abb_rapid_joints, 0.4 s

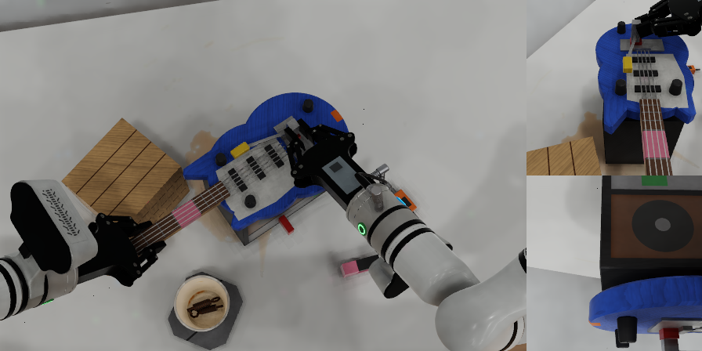R joints 51 86 -12 113 143 79 -53, 400 -96 190, 85 34 -41, -37 93 0, 12. L joints -33 -61 148 103 -106 -22 48, 318 112 158, 25 -62 -74, -93 -37 0, 23. Camera 109 15 1037, 28 -6 -96, -22 -97 0
T_ROB_R: MoveAbsJ [51.0,85.8,-12.3,112.6,143.3,79.2,-52.6], vmax, fine, tool0;
T_ROB_R: g_MoveTo 11.5;
T_ROB_L: MoveAbsJ [-32.9,-60.9,147.6,102.9,-105.8,-21.6,48.1], vmax, fine, tool0;
T_ROB_L: g_MoveTo 22.9;

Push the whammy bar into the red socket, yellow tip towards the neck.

T_ROB_R: MoveAbsJ [50.7,85.9,-12.2,112.3,143.4,78.6,-52.5], vmax, fine, tool0;
T_ROB_R: g_MoveTo 23.6;
T_ROB_L: g_MoveTo 0.0;
